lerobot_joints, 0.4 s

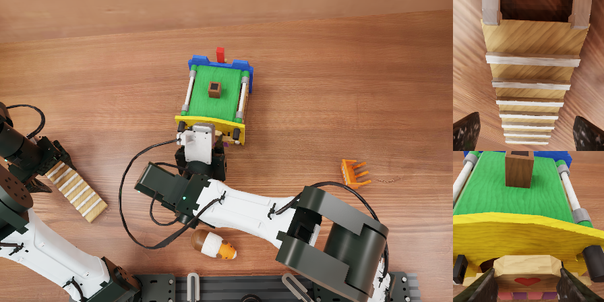R joints 65 119 74 -23 63 56, 318 66 103, 88 -22 -42, -19 -98 12, 43. L joints 37 122 85 -73 3 -8, 252 427 48, -22 -23 -95, 72 -69 0, 72. Camera 50 10 786, 33 3 -94, -1 -100 -4
{"right_j1.pos": 64.6, "right_j2.pos": 118.5, "right_j3.pos": 73.8, "right_j4.pos": -22.7, "right_j5.pos": 62.8, "right_j6.pos": 55.6, "right_grip.pos": 47, "left_j1.pos": 36.6, "left_j2.pos": 122.0, "left_j3.pos": 84.9, "left_j4.pos": -73.0, "left_j5.pos": 3.4, "left_j6.pos": -8.1, "left_grip.pos": 79}

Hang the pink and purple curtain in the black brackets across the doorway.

{"right_j1.pos": 63.5, "right_j2.pos": 119.0, "right_j3.pos": 73.9, "right_j4.pos": -20.0, "right_j5.pos": 62.0, "right_j6.pos": 53.0, "right_grip.pos": 0, "left_j1.pos": 36.6, "left_j2.pos": 122.0, "left_j3.pos": 84.9, "left_j4.pos": -73.0, "left_j5.pos": 3.4, "left_j6.pos": -8.1, "left_grip.pos": 79}
